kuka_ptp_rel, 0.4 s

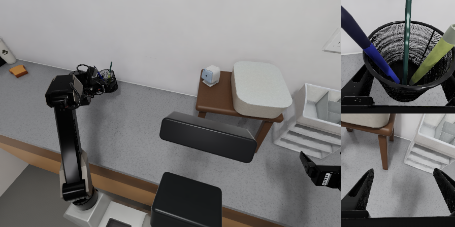R joints -20 51 -42 9 25 -21, 258 -344 316, 89 15 -43, 23 -96 16, 99. L joints 31 133 -69 -53 -41 4, 526 541 139, 96 -13 -25, -13 -99 0, 87. Camera -46 -6 733, 59 19 -78, 30 -95 0

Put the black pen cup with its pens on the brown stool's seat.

R: GRIP(99.4)
L: PTP_REL {A1 -3.32, A2 -16.90, A3 15.34, A4 1.61, A5 0.82, A6 0.46}
L: GRIP(80.3)
